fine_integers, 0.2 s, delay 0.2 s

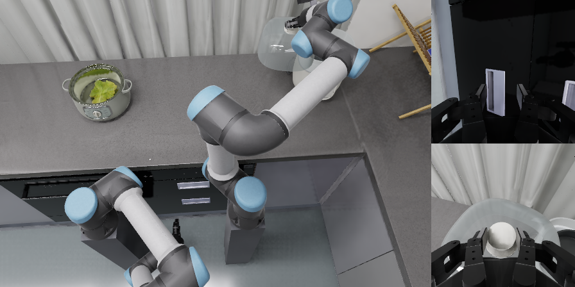R 561 -508 1126, 68 19 -71, 26 -96 0, 39. L 64 19 313, 87 -1 -49, 49 1 87, 42. Camera -409 -144 1917, 51 -4 -86, -7 -100 0
56065,-50817,112603,-27870,-3734,-11536,3947,6448,1930,31277,15757,15789,9096,4198

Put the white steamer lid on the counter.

51557,-36365,105832,-27706,-4245,-11567,232,6471,1956,31292,15765,15794,9105,4208
